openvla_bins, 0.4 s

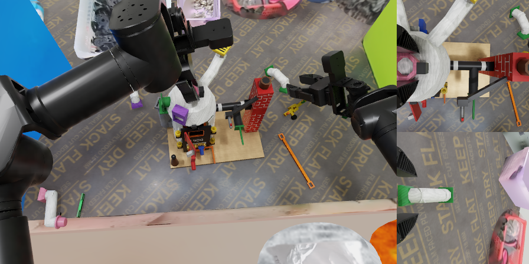R 311 -155 957, -43 -31 84, 83 -50 24, 50. L -14 -101 737, 24 39 89, 12 90 -43, 38. Camera 873, 0 -42 -91

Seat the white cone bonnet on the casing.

128 128 128 128 128 128 136 130 129 131 128 128 128 0
